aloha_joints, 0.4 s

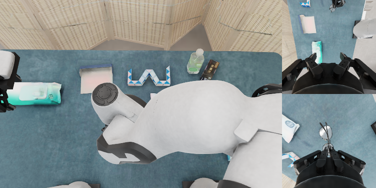R joints 25 6 24 -150 -6 156 142, 281 92 91, 2 1 -100, -74 67 0, 6. L joints 7 -38 13 -150 9 112 59, 324 382 323, 1 0 -100, -100 0 -1, 85. Camera 67 0 903, 39 -1 -92, -3 -100 0
[0.129, -0.670, 0.224, -2.610, 0.152, 1.956, 1.034, 1.00, 0.445, 0.101, 0.422, -2.610, -0.104, 2.722, 2.477, 0.07]

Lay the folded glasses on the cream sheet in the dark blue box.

[0.129, -0.670, 0.224, -2.610, 0.152, 1.956, 1.034, 1.00, 0.461, 0.269, 0.363, -2.365, -0.169, 2.617, 2.308, 0.00]
